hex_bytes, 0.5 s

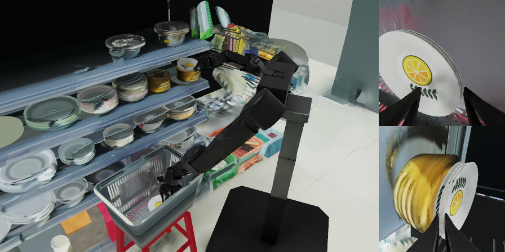R 41 761 1709, -64 52 57, -40 -85 33, 7. L -112 1286 1177, -21 92 -33, 67 38 63, 59. Camera 844, 0 56 83, 100 0 0

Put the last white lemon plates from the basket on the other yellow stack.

7D98117F57E27D37F7FFF80084A7FC7D2821814678
